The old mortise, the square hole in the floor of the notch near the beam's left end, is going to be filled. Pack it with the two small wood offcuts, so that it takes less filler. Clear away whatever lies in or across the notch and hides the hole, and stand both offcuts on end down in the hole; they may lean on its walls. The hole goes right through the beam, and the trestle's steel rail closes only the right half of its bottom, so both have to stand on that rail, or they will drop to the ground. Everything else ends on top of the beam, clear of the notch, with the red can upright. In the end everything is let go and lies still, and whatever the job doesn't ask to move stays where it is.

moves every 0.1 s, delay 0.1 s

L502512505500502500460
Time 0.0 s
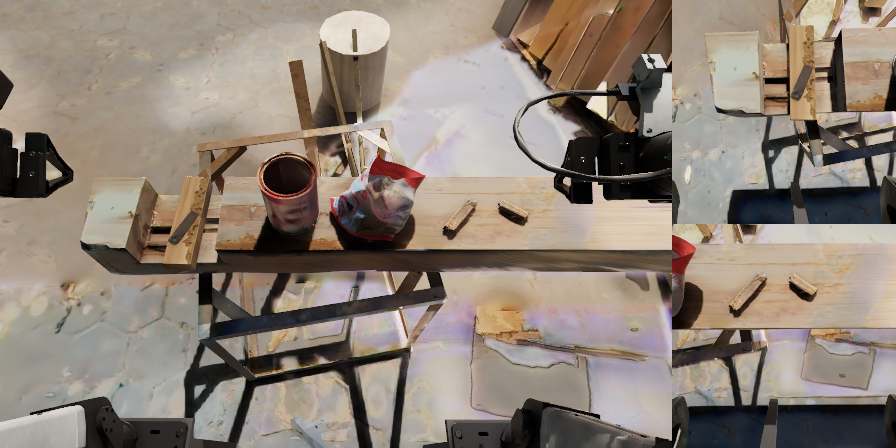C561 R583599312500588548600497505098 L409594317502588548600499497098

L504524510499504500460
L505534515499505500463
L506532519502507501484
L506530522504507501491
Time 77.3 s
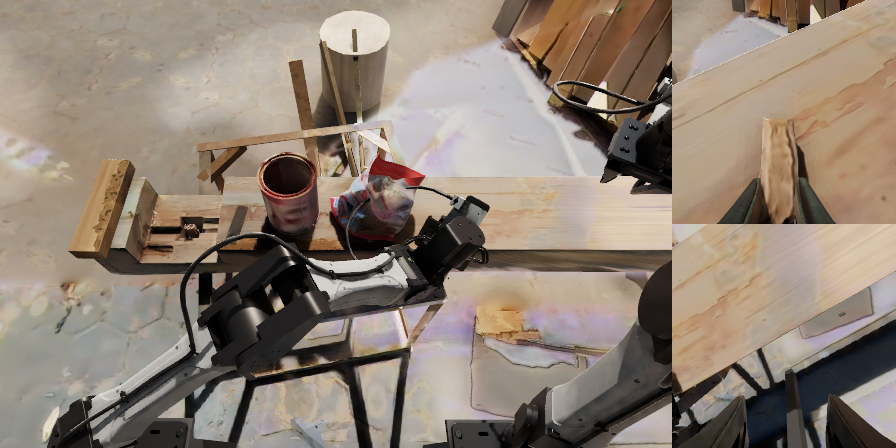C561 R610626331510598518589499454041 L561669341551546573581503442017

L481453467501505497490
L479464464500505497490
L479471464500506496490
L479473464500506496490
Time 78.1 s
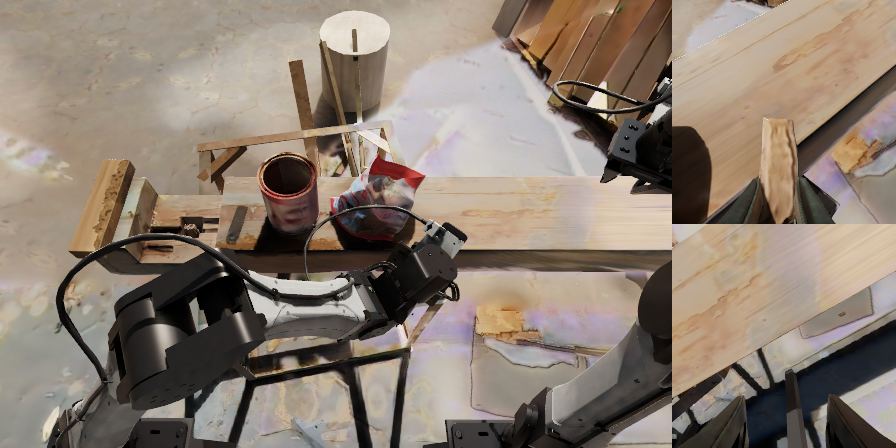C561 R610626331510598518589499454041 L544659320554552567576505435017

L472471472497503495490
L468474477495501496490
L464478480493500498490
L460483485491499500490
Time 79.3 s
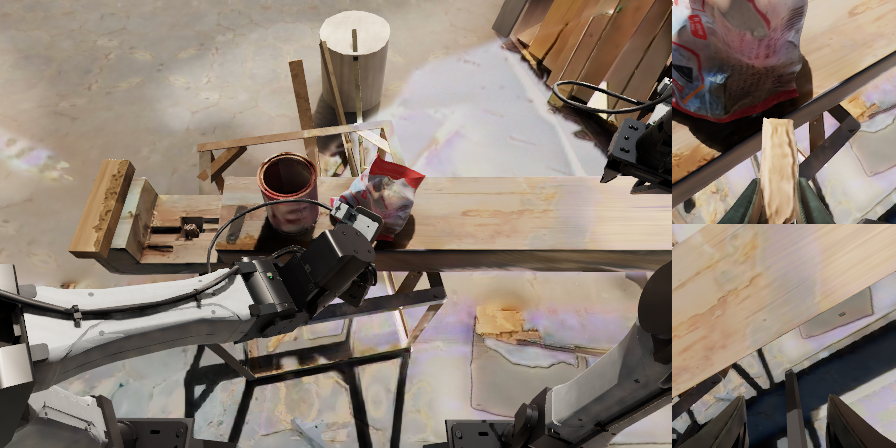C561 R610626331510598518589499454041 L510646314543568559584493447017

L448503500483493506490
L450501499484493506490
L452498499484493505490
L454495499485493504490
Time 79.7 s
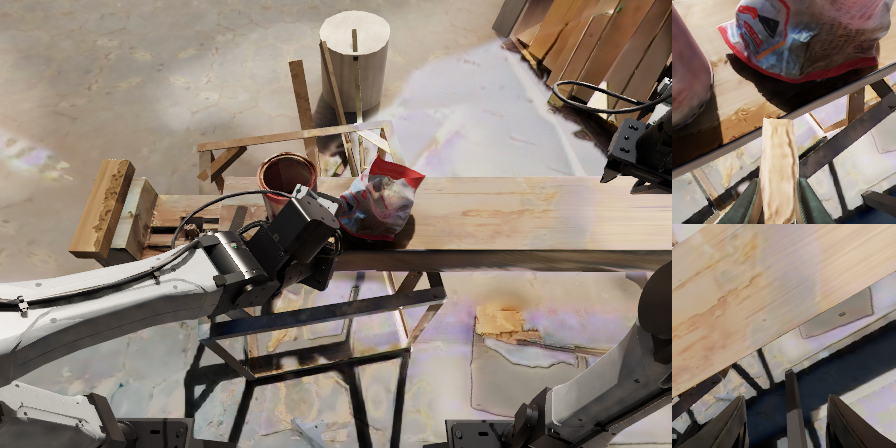C561 R610626331510598518589499454041 L494648318531579552590493457017

L455492500485493504490
L454492500485493504490
L455493499485493504490
L454494497485493504490
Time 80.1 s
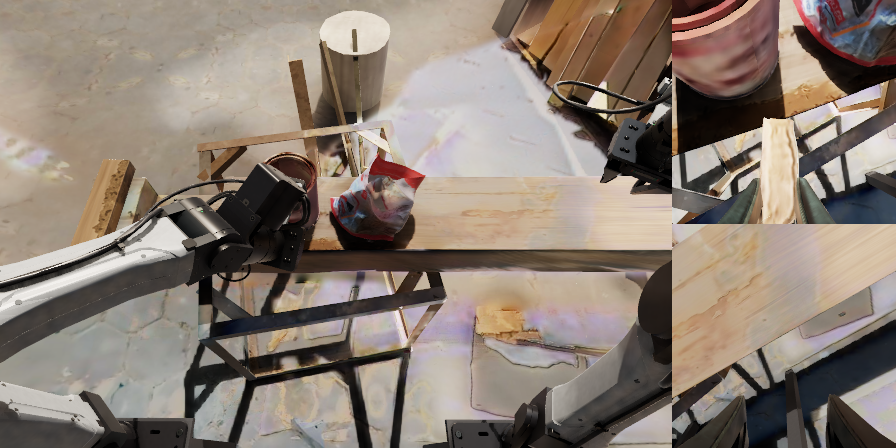C561 R610626331510598518589499454041 L480647322522587544595492469017

L455494496485494504490
L455493496485495505490
L456493496485495505490
L456497497484496505490
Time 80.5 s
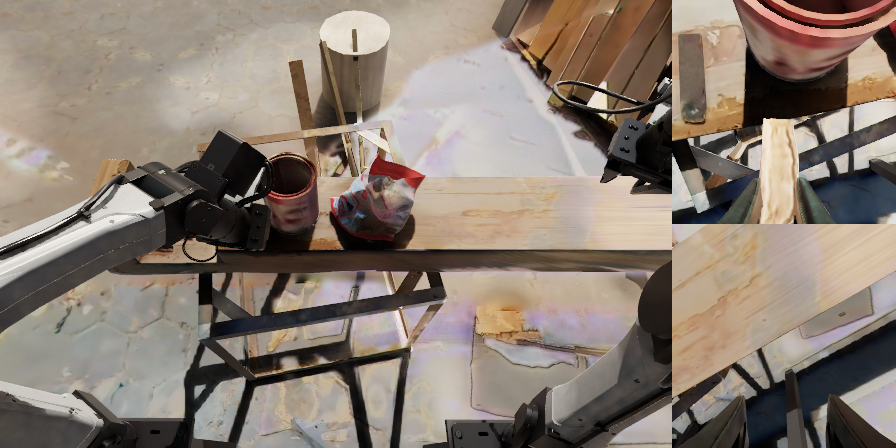C561 R610626331510598518589499454041 L466644326514593535598492482017

L456502496482496505490
L457508497481496505490
L458509498481497505490
L461511501482498504490
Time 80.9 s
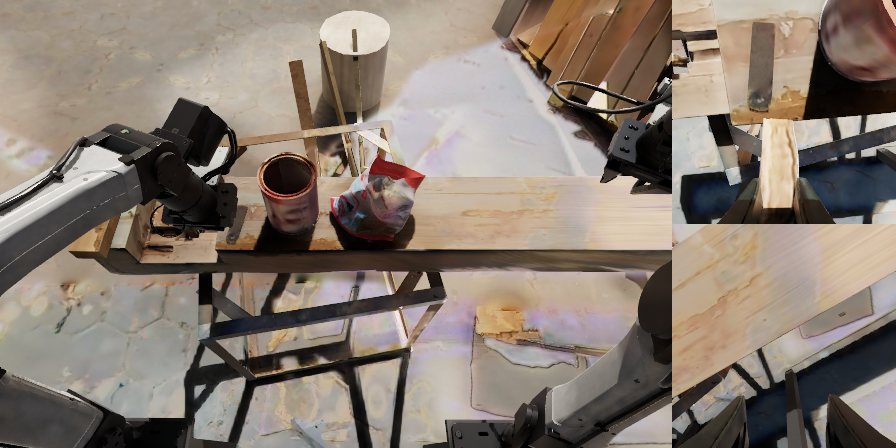C561 R610626331510598518589499454041 L452643331507597524600495493017

L463512503482499503490
L466515506483500502490
L469516508483501501490
L473519510484502499490
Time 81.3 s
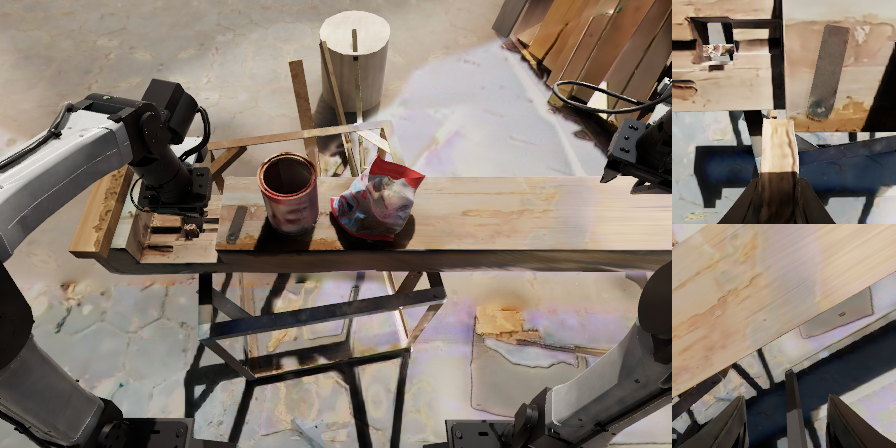C561 R610626331510598518589499454041 L439647338502599511600498500017

L476520511485503498490
L479522512485503498490
L481523512486504497490
L483523513486504497490
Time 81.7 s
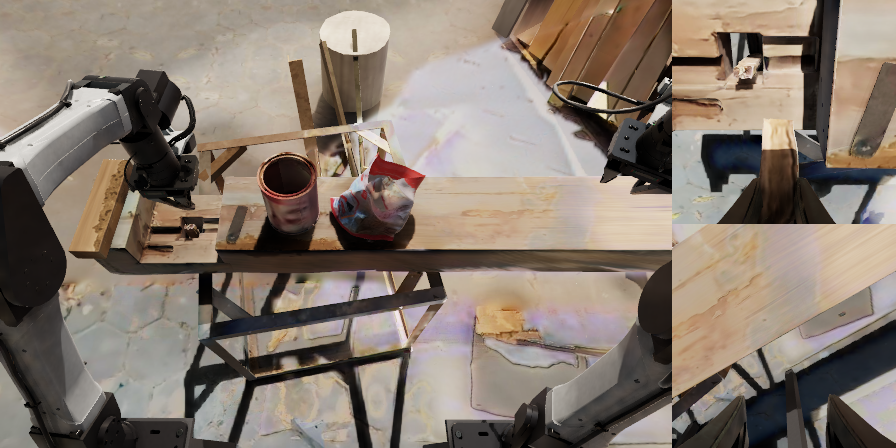C561 R610626331510598518589499454041 L431654348501600501600499501017

L483523512485504496490
L489515502488503497490
L491515498488503497490
L493513494487503497490
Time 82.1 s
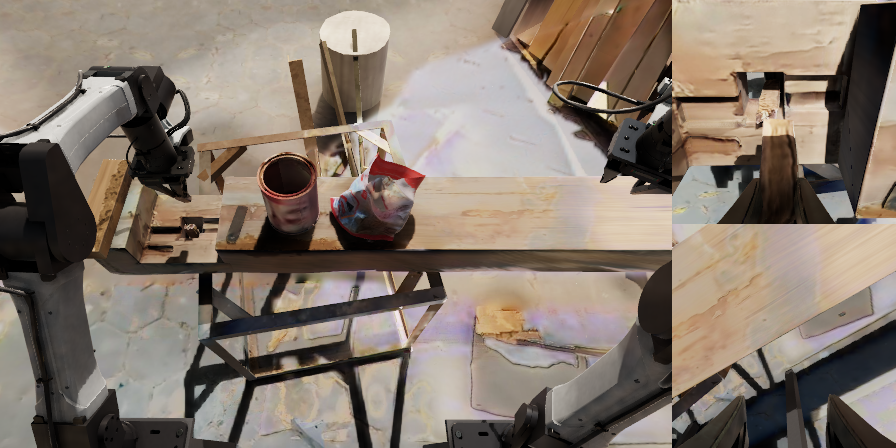C561 R610626331510598518589499454041 L425662357502600494600498501017

L493514500488502496490
L495513493488502496490
L497513486487501497490
L500510485488501497490
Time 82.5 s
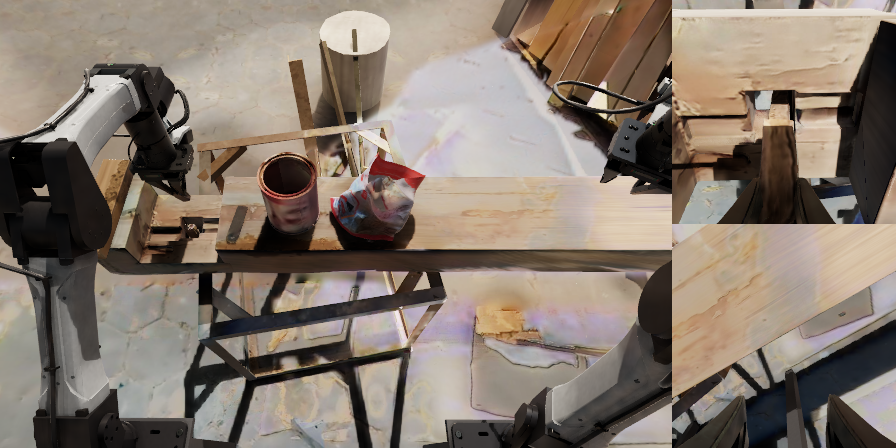C561 R610626331510598518589499454041 L422666361503599489600497500017

L502510488489501497490
L501511486489501497490
L501511485489501497490
L501510485489501497490
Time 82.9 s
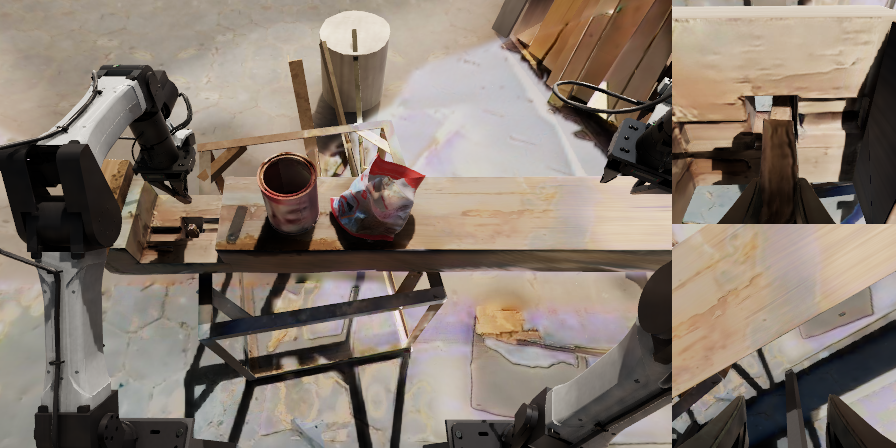C561 R610626331510598518589499454041 L422670362503599485600497500017

L501509487489500497490
L500508487490500497490
L500506484490500497490
L500503482491500497490
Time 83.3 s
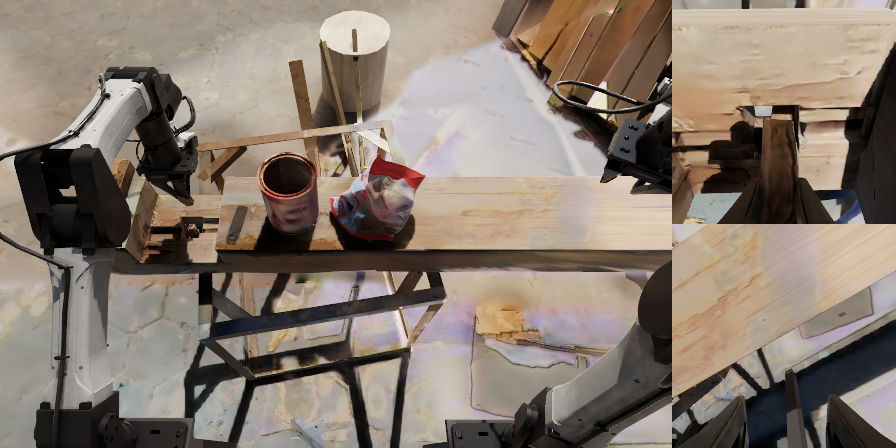C561 R610626331510598518589499454041 L422673363503598482600497500017

L501500484492500497490
L502500485493500497490
L502500485493500497490
L501501485493500497490
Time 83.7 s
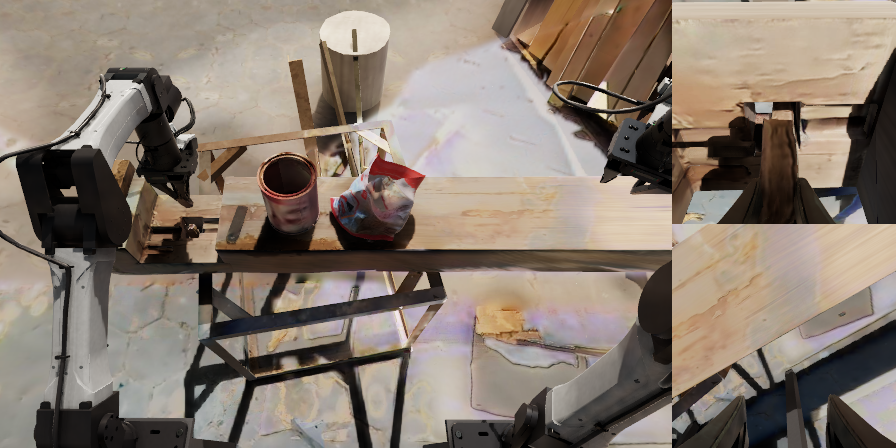C561 R610626331510598518589499454041 L422673363503598480600497500017

L501501487493501497490
L501502489495501498490
L501502493497501499490
L501501497
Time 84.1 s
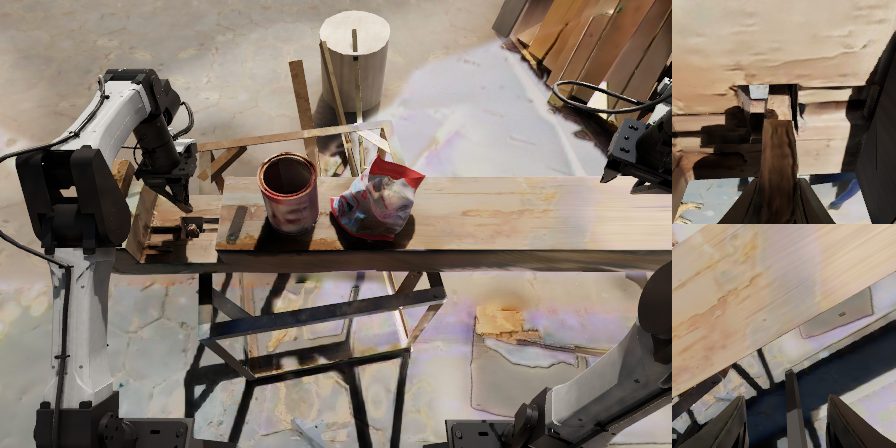C561 R610626331510598518589499454041 L422673360505597475600495500017

hold
L500498501
L500498501
L500498501
L500498501
L500498501
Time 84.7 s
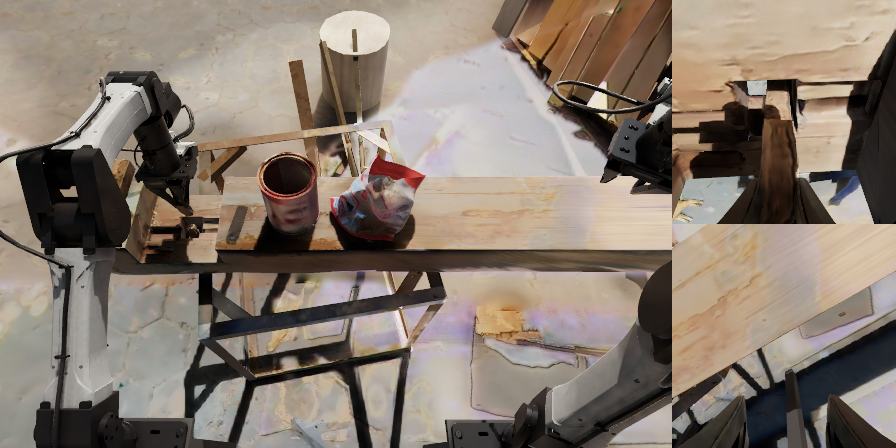C561 R610626331510598518589499454041 L422674359505596474600494500017

L500497502
L500497502
L500496503
L500496503
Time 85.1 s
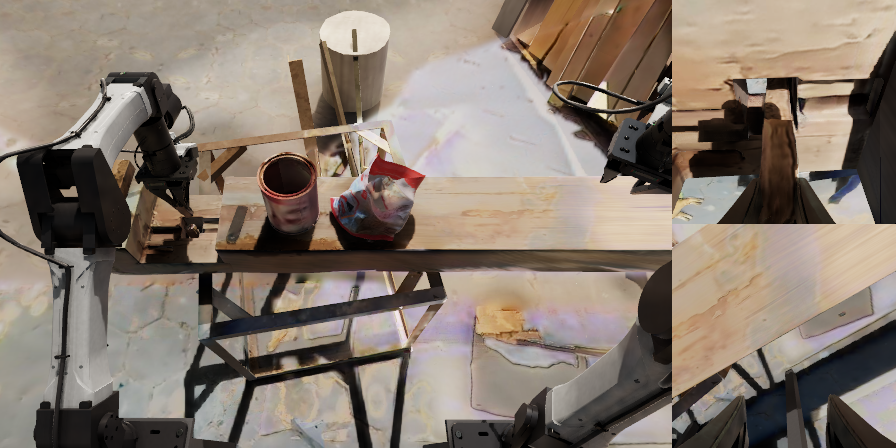C561 R610626331510598518589499454041 L422674359505596473600494500017

L500497503
L500497503
L500497503
L500497503
L500497502
L499505505502499500490
L499513508504499500490
L499520506503499500490
L499525502
L499525501
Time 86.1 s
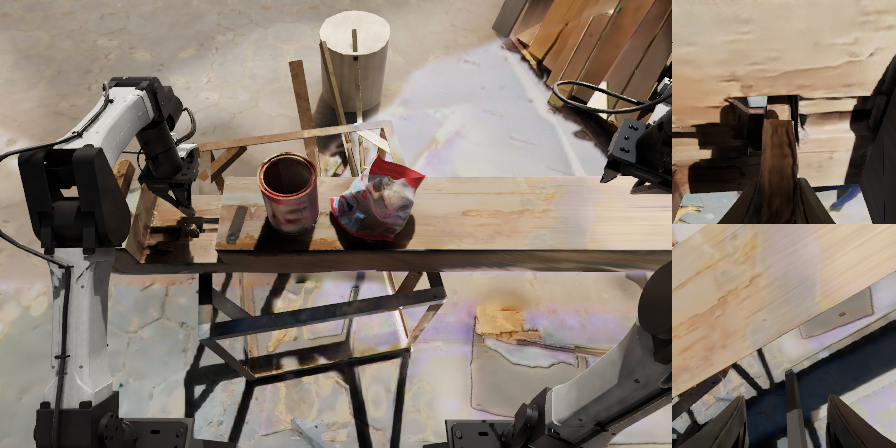C561 R610626331510598518589499454041 L422678360505597476600494500017

L499525501
L499526501
L499527500
L499523499
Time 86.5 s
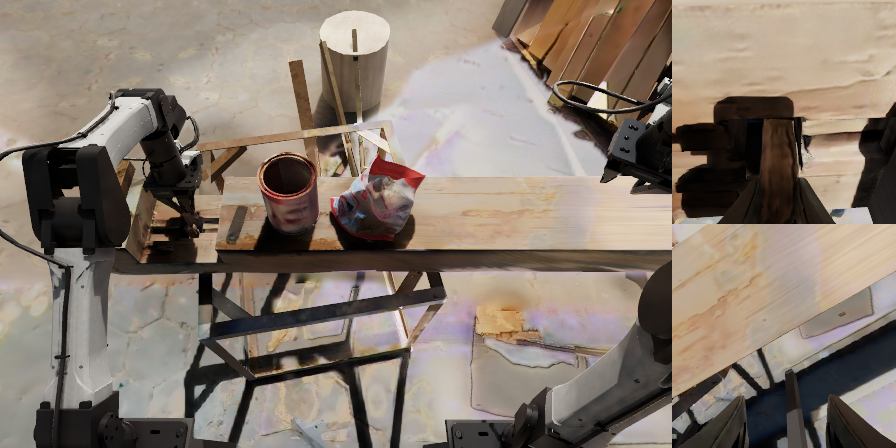C561 R610626331510598518589499454041 L422682360505597477600494500017

L499529499
L500533498
L500536497
L500536497
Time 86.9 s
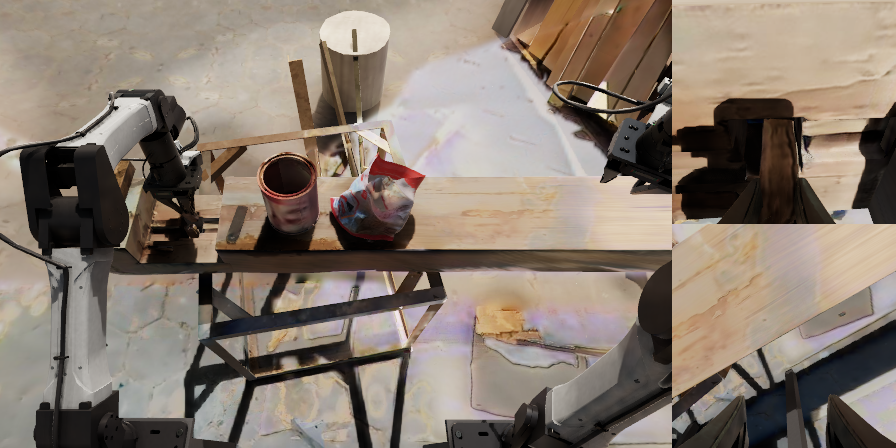C561 R610626331510598518589499454041 L422682360505597478600494500017

L501538496497499500490
L503541495496499500490
L504543494496499500490
L504545493495499500490
L504547492495499500490
L504547492495499500490
L504547492495499500490
L504547492495499500490
L504547492495499500490
L504547492495499500490
L504547492495499500490
L504547492495499500490
L504547492495499500490
L503524495495499500490
L501502498495499500490
L501497497495499500490
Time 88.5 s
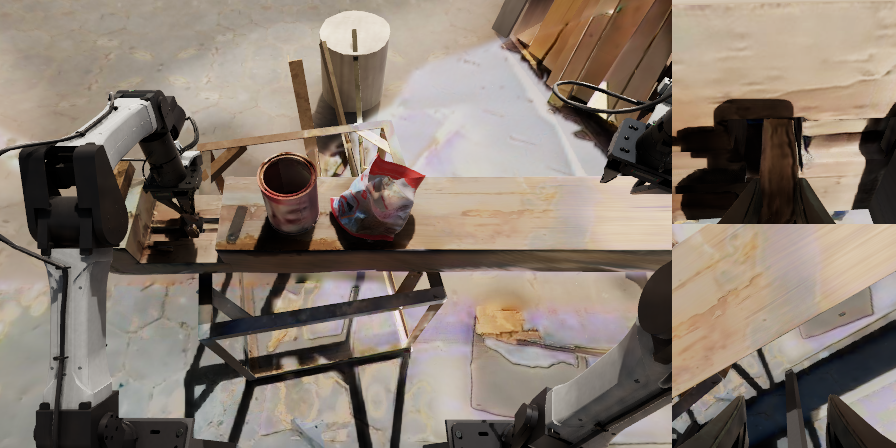C561 R610626331510598518589499454041 L422682360505597478600494500017

L500494496496499500490
L499501486493499500490
L497505482493499500490
L498506485494499500490
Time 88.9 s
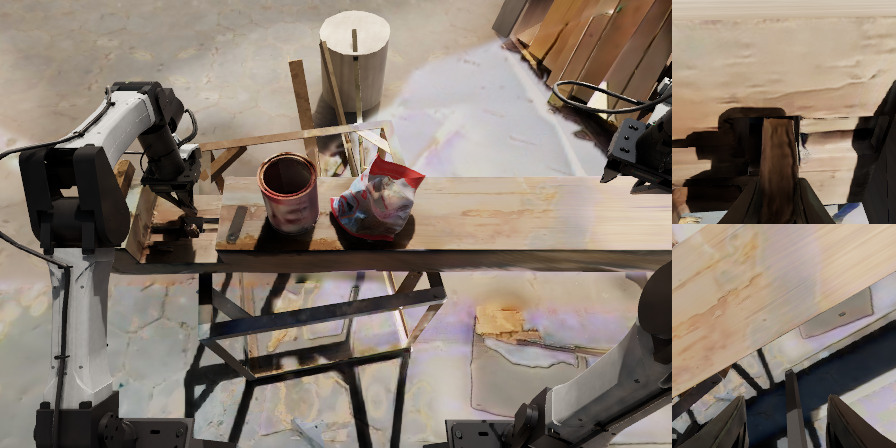C561 R610626331510598518589499454041 L422679361505598479600494500017

L499504488495500500490
L500500496
L500499496
L500499496
L500499496
L500500496
L500500497
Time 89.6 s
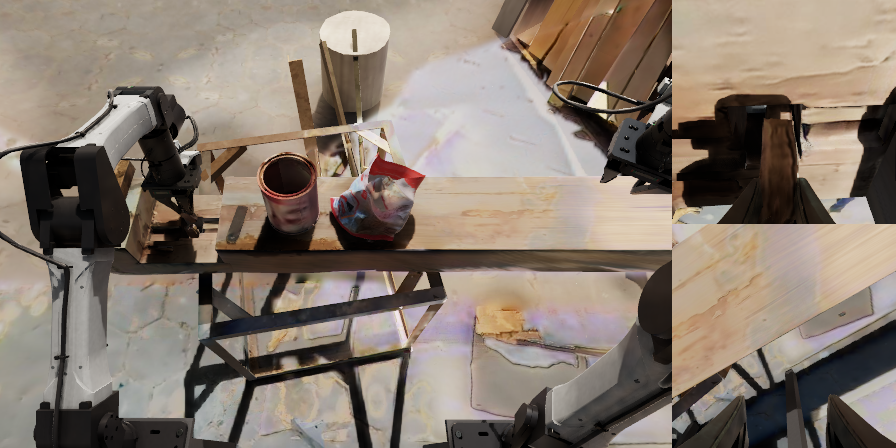C561 R610626331510598518589499454041 L422681359505597475600494500017

L500500498
hold
hold
hold
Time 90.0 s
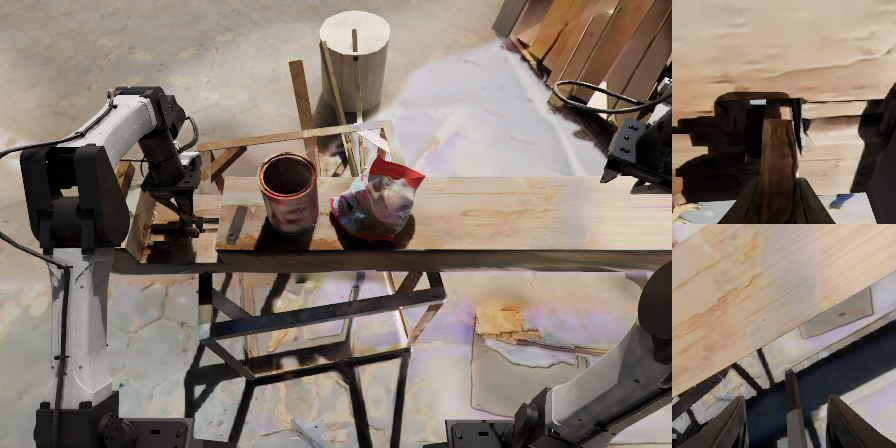C561 R610626331510598518589499454041 L422681358505596474600494500017

hold
L500503501
L500506501
L500509501
L500511501
L500514501
L500516500
L500519499
L500520499
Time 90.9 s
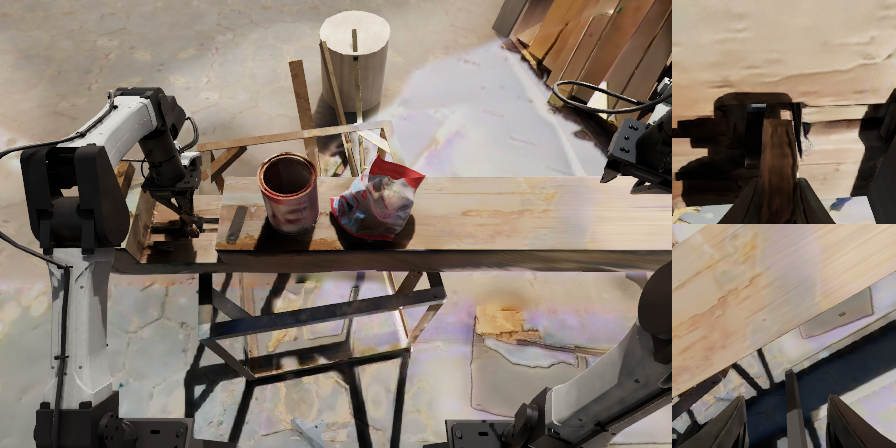C561 R610626331510598518589499454041 L422682358505597474600494500017

L500520500
L500521499
L500523498
L500524497
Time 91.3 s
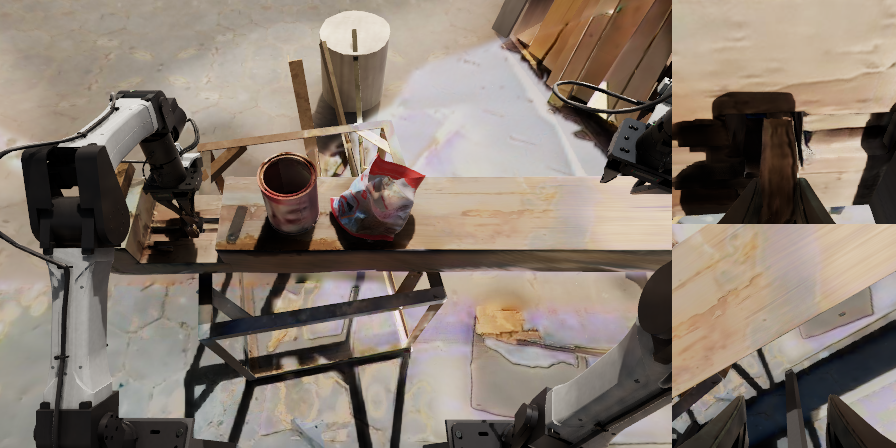C561 R610626331510598518589499454041 L422683359505597476600494500017

L500525498
L500527497
L500528497
L500530495
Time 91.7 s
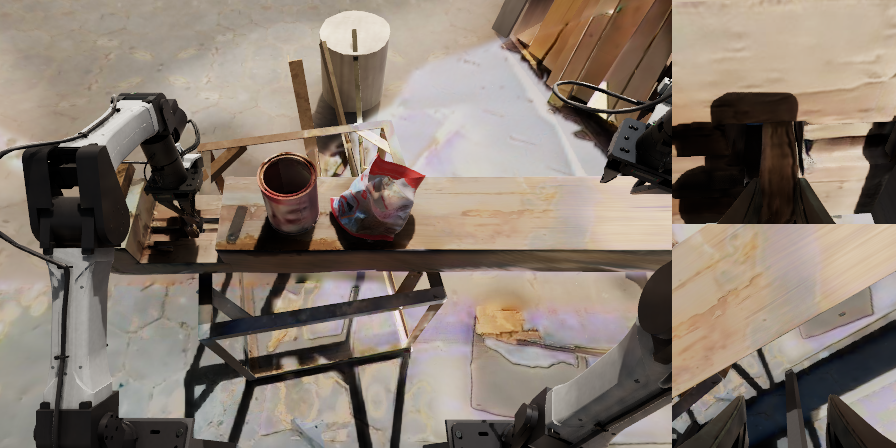C561 R610626331510598518589499454041 L422684359505597477600494500017

L501531495497500500490
L502531494497499500490
L503531495497499500490
L504530495497499500490
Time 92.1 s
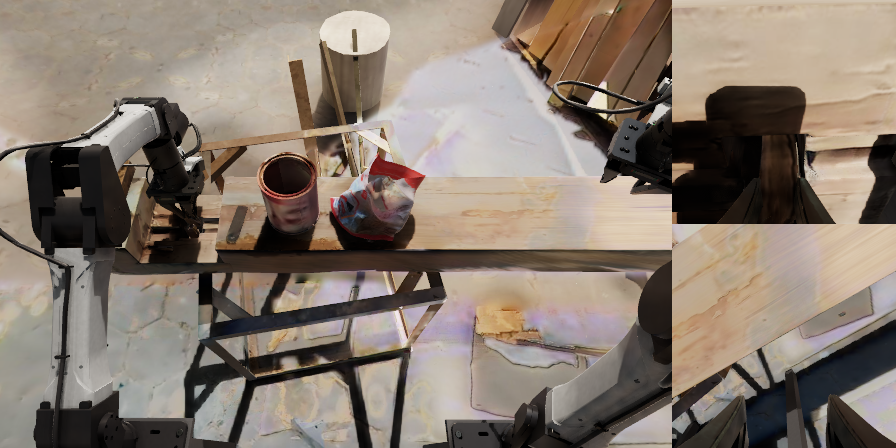C561 R610626331510598518589499454041 L422687359505597477600494500017

L505530495497499500490
L504527495497499500490
L504525495497499500490
L503523494497499500490
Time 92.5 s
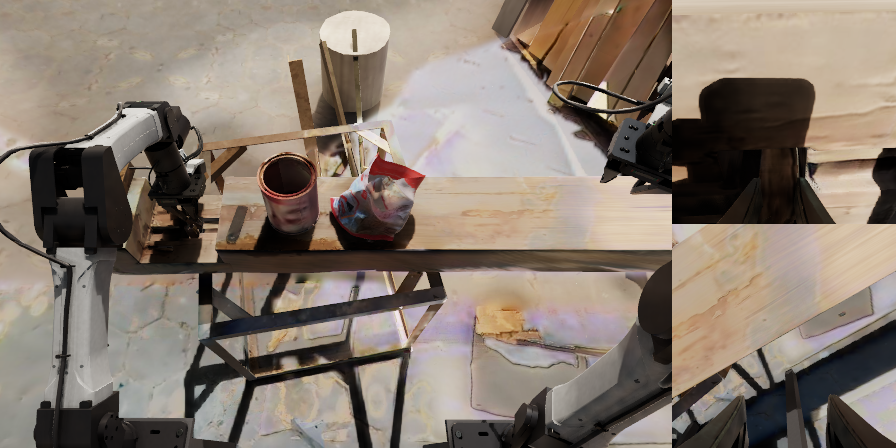C561 R610626331510598518589499454041 L422689359505597477600494500017

L503522494497499500490
L503522494497499500490
L503519495497499500490
L502512496
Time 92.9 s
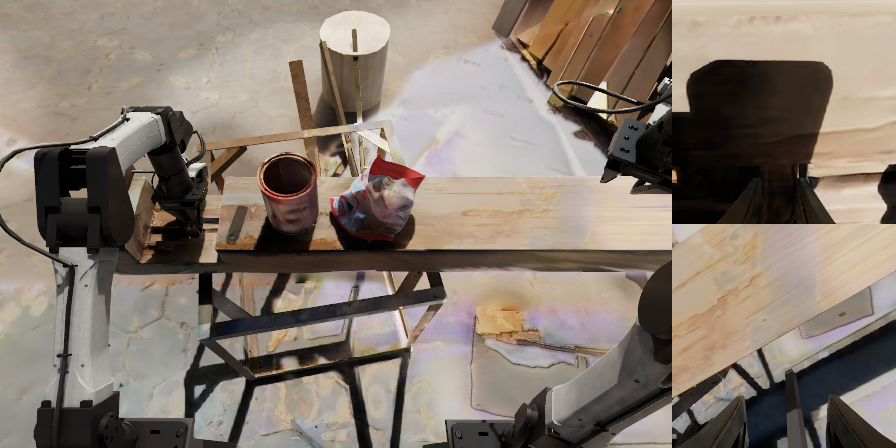C561 R610626331510598518589499454041 L423693359505597476600495500017

L501504499
hold
L500497501
L500498501
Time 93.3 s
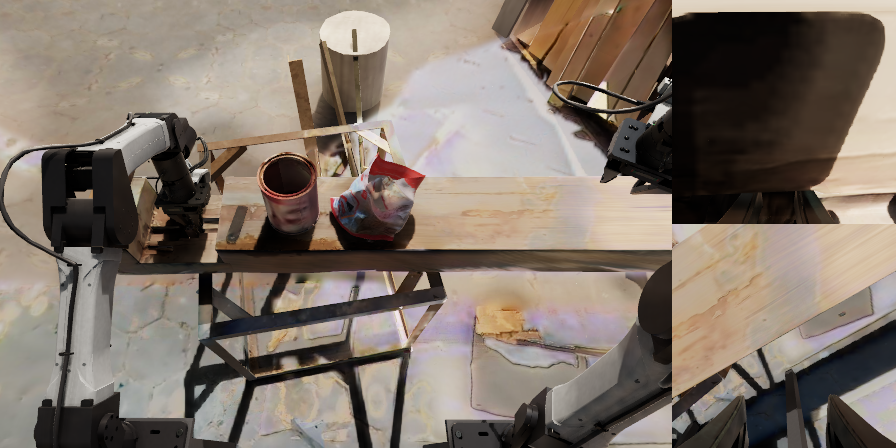C561 R610626331510598518589499454041 L423695358505596474600495501017

L500498501
L500498501
L500498501
L500498501
L500498501
L500498501
L500498501
L501498501
L500498501
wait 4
L500499499500501500514
L500499499500501500509
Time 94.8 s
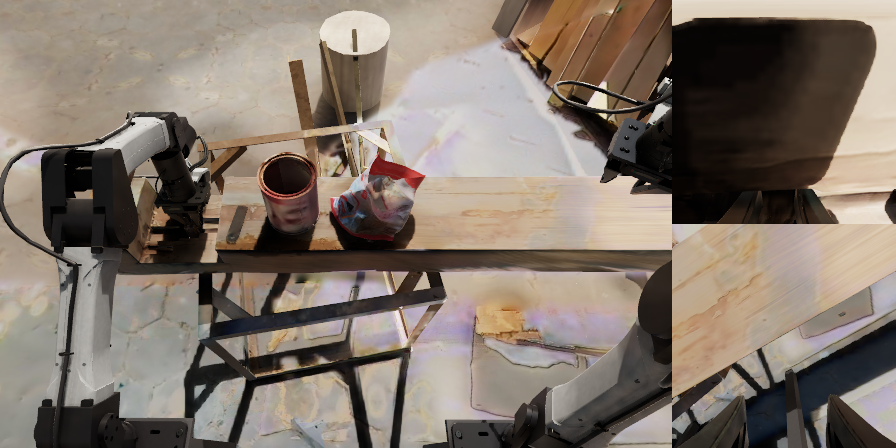C561 R610626331510598518589499454041 L423695358505597475600495501018

L500499499500501500507
L504499499
L504499499
L504499499
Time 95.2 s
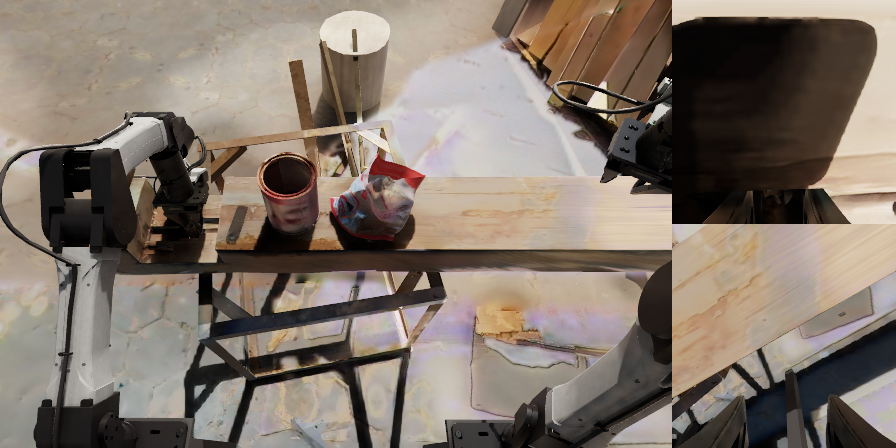C561 R610626331510598518589499454041 L422695358505597475600495502026

L502500499
L500500499
L500484500
L500468501
L500449500503501500500
L499433500508501500500
L499433497516501501500
L498443492522500503500
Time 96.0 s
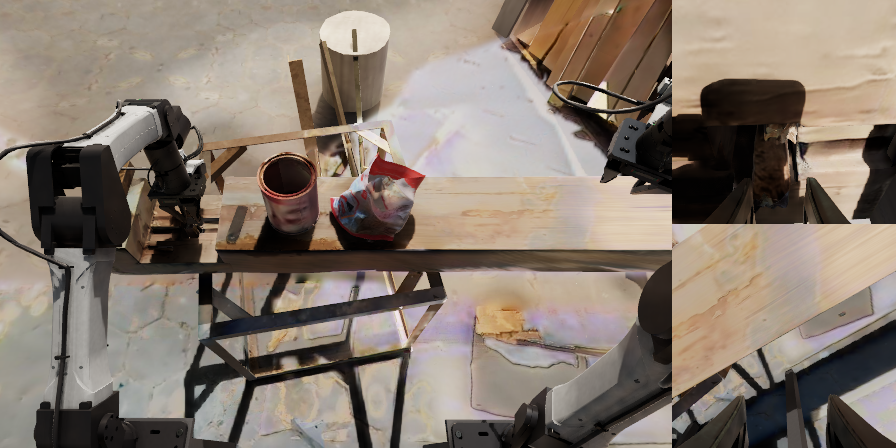C561 R610626331510598518589499454041 L423683357506597476600493501026

L495459493527500504500
L494470502531499504500
L491473509534499505500
L490471513536498505500
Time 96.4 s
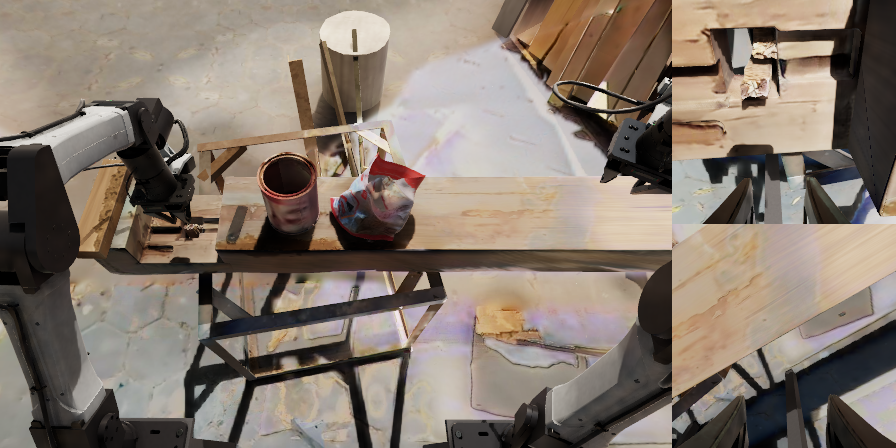C561 R610626331510598518589499454041 L425669346507600494600493498026

L490477519529498505500
L490483525521497505500
L490491527514497504500
L490497518509497504500
